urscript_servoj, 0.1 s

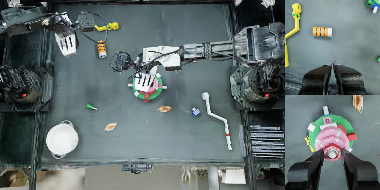R joints -2 21 -4 1 71 14, 11 -23 113, -1 1 -100, -96 27 1, 31. L joints 29 -23 37 -2 65 14, 126 242 174, 6 -19 -98, -96 -27 -1, 0. Camera -264 -1 990, 24 0 -97, -1 -100 0
servoj([-0.0426, 0.3606, -0.0616, 0.0111, 1.2422, 0.2458]) # right
rq_move(136) # right
servoj([0.5093, -0.4061, 0.6476, -0.0414, 1.1259, 0.2518]) # left
rq_move(255) # left

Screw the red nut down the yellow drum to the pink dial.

servoj([-0.0506, 0.3753, -0.0512, 0.0118, 1.2276, 0.6058]) # right
rq_move(255) # right
